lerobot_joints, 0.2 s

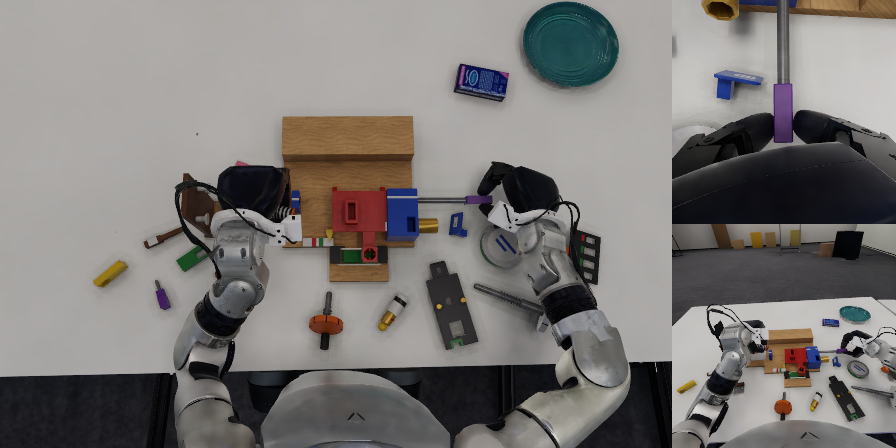R joints -43 -62 74 22 21 13 -8, 374 -222 39, 7 50 -86, 100 2 9, 13, tips -19 70 118, -18 99 118, -53 46 56. L joints -23 21 -19 -19 75 36 -70, 321 112 129, -7 -21 -98, 98 -21 -3, 17, tips 6 71 122, 12 104 121, 51 52 62. Camera 147 23 832, 22 1 -98, 3 -100 0
{"right_j1.pos": -43.2, "right_j2.pos": -61.9, "right_j3.pos": 74.2, "right_j4.pos": 22.3, "right_j5.pos": 21.5, "right_j6.pos": 13.3, "right_j7.pos": -7.5, "right_grip.pos": 14, "right_thumb_x.pos": -18.8, "right_thumb_y.pos": 69.9, "right_thumb_z.pos": 117.6, "right_index_x.pos": -18.3, "right_index_y.pos": 98.7, "right_index_z.pos": 117.5, "right_middle_x.pos": -52.6, "right_middle_y.pos": 46.4, "right_middle_z.pos": 55.7, "left_j1.pos": -22.7, "left_j2.pos": 20.6, "left_j3.pos": -19.2, "left_j4.pos": -19.3, "left_j5.pos": 74.8, "left_j6.pos": 35.6, "left_j7.pos": -70.1, "left_grip.pos": 19, "left_thumb_x.pos": 6.3, "left_thumb_y.pos": 71.4, "left_thumb_z.pos": 122.2, "left_index_x.pos": 11.9, "left_index_y.pos": 104.1, "left_index_z.pos": 120.8, "left_middle_x.pos": 50.8, "left_middle_y.pos": 52.1, "left_middle_z.pos": 61.7}

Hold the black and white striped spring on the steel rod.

{"right_j1.pos": -43.2, "right_j2.pos": -61.9, "right_j3.pos": 74.2, "right_j4.pos": 22.3, "right_j5.pos": 21.5, "right_j6.pos": 13.3, "right_j7.pos": -7.5, "right_grip.pos": 0, "right_thumb_x.pos": -18.8, "right_thumb_y.pos": 69.9, "right_thumb_z.pos": 117.5, "right_index_x.pos": -18.5, "right_index_y.pos": 99.1, "right_index_z.pos": 117.6, "right_middle_x.pos": -52.6, "right_middle_y.pos": 46.4, "right_middle_z.pos": 55.7, "left_j1.pos": -25.3, "left_j2.pos": 7.9, "left_j3.pos": -26.4, "left_j4.pos": -2.8, "left_j5.pos": 85.8, "left_j6.pos": 45.1, "left_j7.pos": -60.0, "left_grip.pos": 0, "left_thumb_x.pos": 6.3, "left_thumb_y.pos": 71.4, "left_thumb_z.pos": 122.2, "left_index_x.pos": 12.0, "left_index_y.pos": 104.3, "left_index_z.pos": 120.9, "left_middle_x.pos": 50.8, "left_middle_y.pos": 52.1, "left_middle_z.pos": 61.7}
